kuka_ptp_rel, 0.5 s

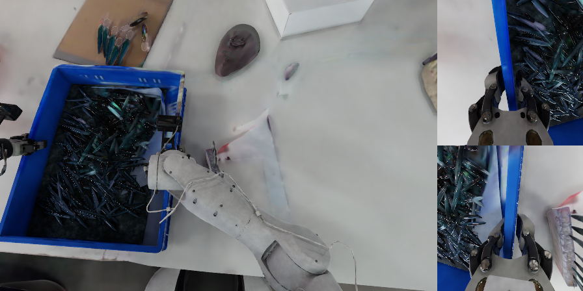R joints -32 -100 21 -60 -35 56 51, 486 146 100, 47 19 -86, 11 -98 -16, 21. L joints 46 -28 -47 -50 11 -28 -47, 482 569 100, 47 -19 -86, -9 -98 16, 22. Camera 231 -16 916, 34 3 -94, 9 -100 0

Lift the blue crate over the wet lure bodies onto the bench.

R: PTP_REL {A1 -5.44, A2 -2.32, A3 4.43, A4 4.30, A5 -5.97, A6 -4.22, A7 -2.35}
R: GRIP(0.0)
L: PTP_REL {A1 -0.87, A2 -4.38, A3 1.49, A4 7.17, A5 3.51, A6 -3.41, A7 3.71}
L: GRIP(0.0)
